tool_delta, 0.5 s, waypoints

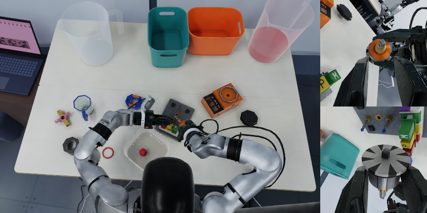R 100 840 301, -19 71 67, -68 40 -61, 32. L 48 829 315, 100 9 -3, 5 -78 -62, 26. Camera 990, 1 91 41, 100 -1 0

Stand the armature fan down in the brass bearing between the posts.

R500500500500500500484 L502501528500501501501
